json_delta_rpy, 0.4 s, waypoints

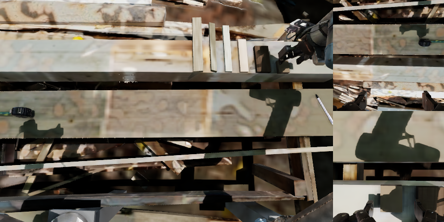R 657 -426 769, -2 4 -100, -4 100 4, 69. L 371 446 1173, 48 -1 -88, -2 100 -2, 88. Camera 261 47 1548, 23 2 -97, 2 -100 -1

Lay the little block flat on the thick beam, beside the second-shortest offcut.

{"right": {"position": {"x": 0.1, "y": -1.0, "z": 60.5}, "rotation": {"roll": 0.0, "pitch": -0.1, "yaw": 0.0}, "grip": 1.00}}
